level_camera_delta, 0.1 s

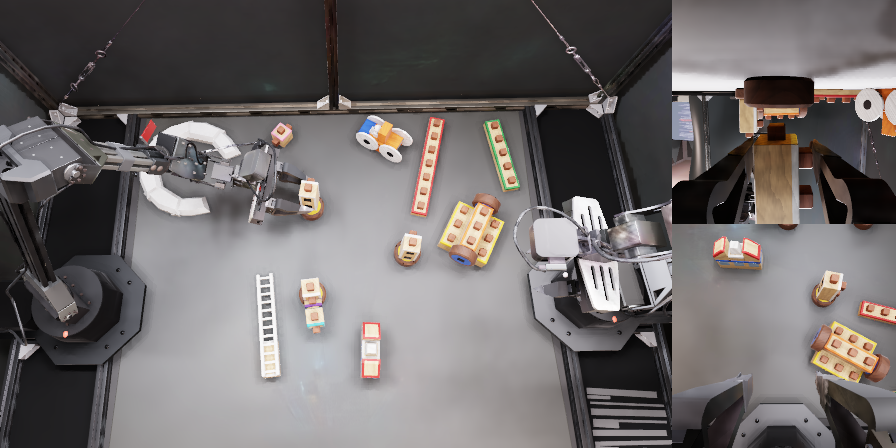R 290 690 156, -43 90 -1, -2 0 100, 50. L -56 867 340, 95 26 -16, 17 1 99, 42. Camera 925, -1 95 31, 100 1 0

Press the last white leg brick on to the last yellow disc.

R500500500500500500501 L500501502500499499458
